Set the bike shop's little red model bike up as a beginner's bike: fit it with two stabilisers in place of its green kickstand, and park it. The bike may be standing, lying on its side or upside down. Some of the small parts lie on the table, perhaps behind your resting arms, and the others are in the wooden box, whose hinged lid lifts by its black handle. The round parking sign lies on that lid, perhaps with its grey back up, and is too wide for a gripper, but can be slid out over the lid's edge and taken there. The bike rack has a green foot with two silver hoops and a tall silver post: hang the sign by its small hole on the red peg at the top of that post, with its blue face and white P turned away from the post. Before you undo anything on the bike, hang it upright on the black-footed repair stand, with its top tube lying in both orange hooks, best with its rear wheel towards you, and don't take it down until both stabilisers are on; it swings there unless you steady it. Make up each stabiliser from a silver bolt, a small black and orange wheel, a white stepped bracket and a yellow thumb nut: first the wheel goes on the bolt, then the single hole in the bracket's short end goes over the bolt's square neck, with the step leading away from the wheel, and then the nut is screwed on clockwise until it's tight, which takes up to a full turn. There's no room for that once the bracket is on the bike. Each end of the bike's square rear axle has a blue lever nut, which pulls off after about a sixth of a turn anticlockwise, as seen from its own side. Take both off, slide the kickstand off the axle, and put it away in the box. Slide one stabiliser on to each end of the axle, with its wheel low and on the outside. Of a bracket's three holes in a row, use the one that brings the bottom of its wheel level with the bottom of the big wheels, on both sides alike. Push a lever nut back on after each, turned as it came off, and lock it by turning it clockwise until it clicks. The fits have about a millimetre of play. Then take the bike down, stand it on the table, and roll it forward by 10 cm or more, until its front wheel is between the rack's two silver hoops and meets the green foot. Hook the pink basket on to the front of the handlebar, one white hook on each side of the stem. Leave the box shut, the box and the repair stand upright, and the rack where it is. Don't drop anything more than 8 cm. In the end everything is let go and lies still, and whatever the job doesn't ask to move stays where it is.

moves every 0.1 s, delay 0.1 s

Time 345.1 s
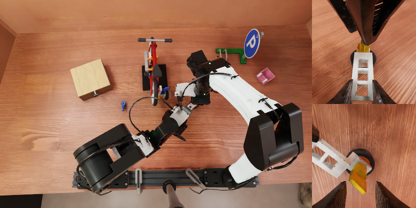C572 R542678316500600500504500600032 L531682305564541566572500431022

R501505500500501499491
R501509499499502499491
R501511499500501499494
R502513498
R503513495
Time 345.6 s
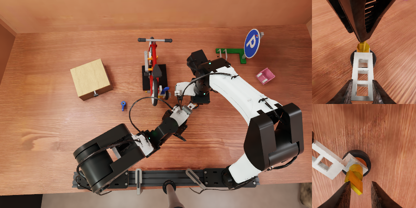C572 R541678317499600502504498600023 L531682305564541566572500431022

R504513493497501498500
R504513493497501498500
R504513493497501498500
R504513493497501498500
R504513493497501498500
R504513492496501498500
